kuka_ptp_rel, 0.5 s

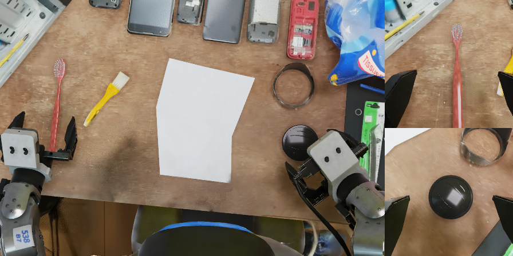R joints 24 -25 -7 -54 -3 55 47, 154 -155 60, 50 40 -77, 62 -79 -1, 82. L joints 28 33 24 -20 -31 19 -18, 203 281 44, 85 -9 -52, -10 -100 1, 82. Camera 168 3 878, 3 4 -100, 0 -100 -4

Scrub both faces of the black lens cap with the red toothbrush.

R: PTP_REL {A1 -0.13, A2 0.37, A3 0.73, A4 1.61, A5 -0.49, A6 -1.62, A7 -0.40}
L: PTP_REL {A1 -0.81, A2 -0.29, A3 -0.80, A4 1.09, A5 0.67, A6 -0.65, A7 0.15}
L: GRIP(41.8)
